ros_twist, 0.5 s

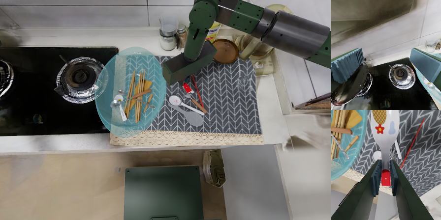R 496 -73 143, 1 0 -100, 49 -87 1, 15. L 458 377 419, 93 2 -36, -10 -95 -31, 86. Camera 226 19 682, 29 -4 -96, -3 -100 3

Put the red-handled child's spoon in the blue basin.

right_twist: {linear: {x: -0.030, y: 0.248, z: -0.025}, angular: {x: 0.00, y: 0.00, z: -0.01}}
right_gripper: {position: 0.000}
left_twist: {linear: {x: 0.000, y: 0.000, z: 0.000}, angular: {x: 0.00, y: 0.00, z: 0.00}}
left_gripper: {position: 0.086}
